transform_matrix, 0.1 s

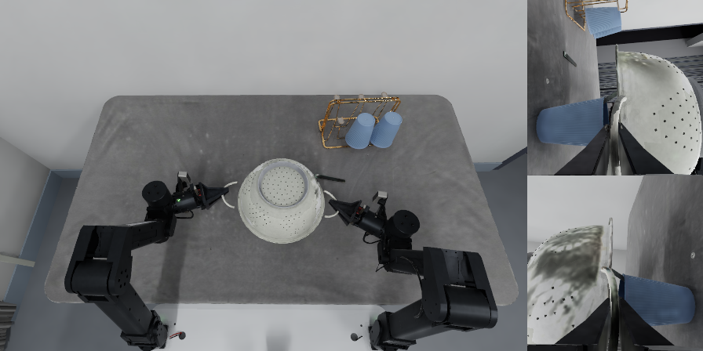R 336 -185 129, 52 85 -4, 5 -8 -100, 5. L 372 125 130, 30 -95 -4, -7 -6 100, 6. Camera 65 6 870, 44 1 -90, 0 -100 -1
right matrix: 0.852 0.052 0.520 0.336 -0.515 -0.084 0.853 -0.185 0.088 -0.995 -0.044 0.129; gripper: 0.005
left matrix: 0.952 -0.069 0.300 0.372 0.296 -0.059 -0.953 0.125 0.083 0.996 -0.036 0.130; gripper: 0.006

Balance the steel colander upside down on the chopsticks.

right matrix: 0.843 0.046 0.537 0.338 -0.532 -0.082 0.843 -0.187 0.083 -0.996 -0.045 0.113; gripper: 0.000
left matrix: 0.944 -0.063 0.324 0.375 0.320 -0.060 -0.945 0.128 0.079 0.996 -0.037 0.113; gripper: 0.000
